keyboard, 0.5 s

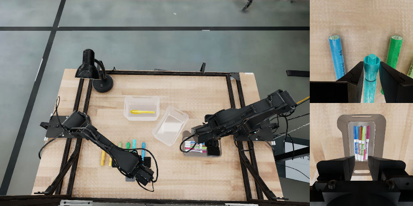R 248 856 225, 0 100 0, -5 0 -100, 24. L -102 970 146, -1 98 21, -100 -1 1, 16. Camera 1023, 0 90 43, 100 -1 0

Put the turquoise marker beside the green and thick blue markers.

L> d1 f13 x16
